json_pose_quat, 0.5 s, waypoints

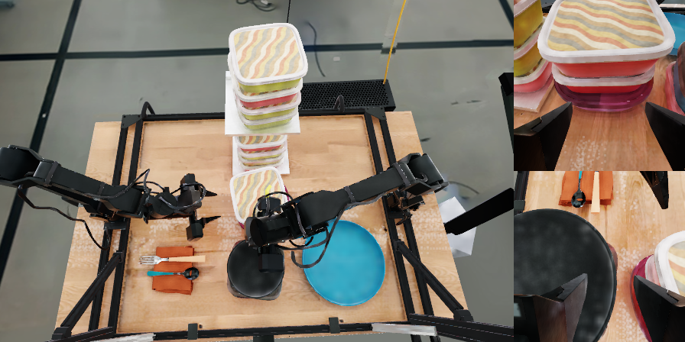R -123 9 176, -3 50 -87, 100 -3 -5, 41. L -15 130 128, 16 -85 -50, -99 -17 -2, 65. Camera -256 16 968, 38 -2 -92, -4 -100 0
{"right": {"position": [-0.123, 0.009, 0.176], "rotation": [0.196, -0.696, -0.670, -0.169], "gripper": 0.041}, "left": {"position": [-0.015, 0.130, 0.128], "rotation": [0.314, 0.658, -0.562, 0.389], "gripper": 0.065}}

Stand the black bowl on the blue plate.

{"right": {"position": [-0.124, 0.014, 0.160], "rotation": [0.194, -0.694, -0.671, -0.172], "gripper": 0.035}, "left": {"position": [-0.014, 0.130, 0.129], "rotation": [0.315, 0.658, -0.562, 0.391], "gripper": 0.066}}
